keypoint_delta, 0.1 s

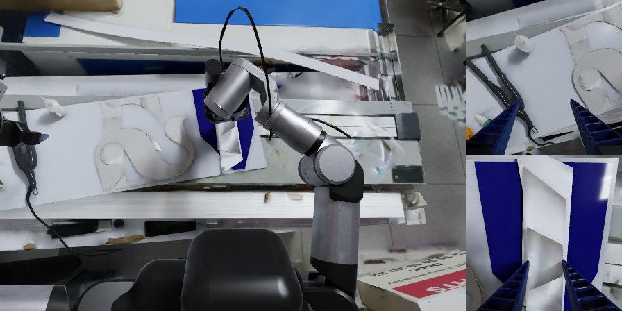R 24 824 336, -4 98 20, 98 0 19, 48. L -469 684 235, 6 93 37, 99 0 -17, 79. Camera 860, 5 96 26, 100 -5 0

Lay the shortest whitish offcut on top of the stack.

R497503502520501505478500497 L500500500504500499495500501
